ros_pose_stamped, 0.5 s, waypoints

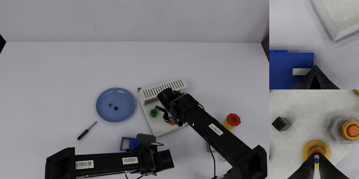R 293 -166 83, 27 -12 -96, -42 -91 -1, 7. L 177 -50 38, 58 -5 -81, -9 -100 -1, 2. Camera -45 -5 877, 52 2 -85, 2 -100 -1
right_pose: {position: {x: 0.2935, y: -0.1660, z: 0.0834}, orientation: {x: 0.965, y: -0.215, z: 0.146, w: 0.027}}
right_gripper: {position: 0.0071}
left_pose: {position: {x: 0.1770, y: -0.0502, z: 0.0385}, orientation: {x: 0.951, y: -0.045, z: 0.304, w: 0.010}}
left_gripper: {position: 0.0018}

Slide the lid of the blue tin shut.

right_pose: {position: {x: 0.2937, y: -0.1658, z: 0.0835}, orientation: {x: 0.965, y: -0.217, z: 0.144, w: 0.030}}
right_gripper: {position: 0.0000}
left_pose: {position: {x: 0.1814, y: -0.0117, z: 0.0388}, orientation: {x: 0.953, y: -0.040, z: 0.299, w: 0.016}}
left_gripper: {position: 0.0014}
